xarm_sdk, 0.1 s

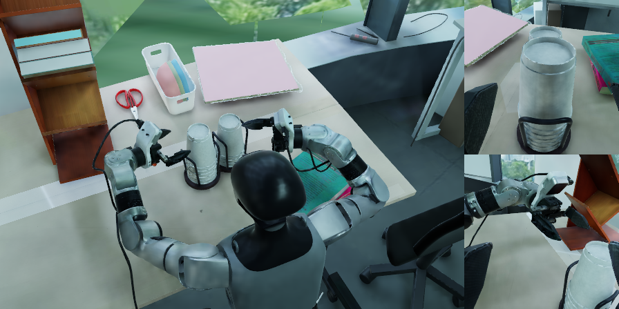R 269 -68 279, 37 93 -2, 93 -37 8, 84. L 390 70 206, 27 -94 -21, -96 -28 2, 84. Camera -391 246 1117, 58 -25 -77, -38 -92 1
right.set_servo_cartesian([269.0, -68.1, 279.3, 102.7, -85.5, 145.8])
right.set_gripper_position(850)
left.set_servo_cartesian([390.1, 70.4, 206.2, 175.6, -78.1, -69.4])
left.set_gripper_position(850)

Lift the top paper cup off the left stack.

left.set_servo_cartesian([393.3, 60.3, 204.3, 175.5, -78.1, -69.2])
